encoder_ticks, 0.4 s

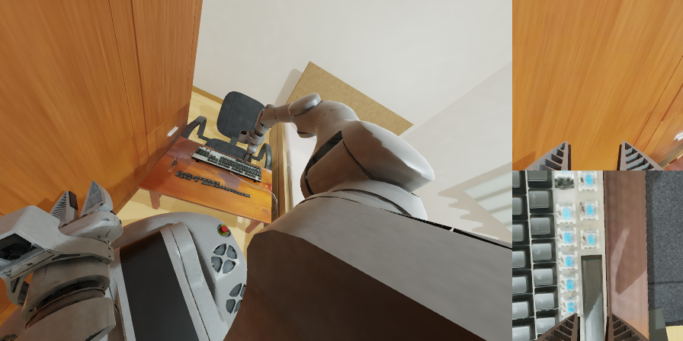R joints 42 -54 -146 -49 58 -20 47, 490 -597 52, 5 -5 -100, 70 -71 7, 19. L joints 122 -3 40 -155 15 14 18, 341 67 286, 93 -2 -36, 10 -95 30, 35. Base. Head -43 54. Camera 42 -22 687, 37 -64 -67, -56 -73 39
2529,1432,391,1496,2710,1826,2584,19,3435,2018,2501,285,2218,2206,2256,35,0,0,2048,1555,2668

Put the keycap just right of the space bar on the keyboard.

2724,1349,323,1216,2675,1685,2495,19,3435,2018,2501,285,2218,2206,2256,36,0,0,2048,1555,2666
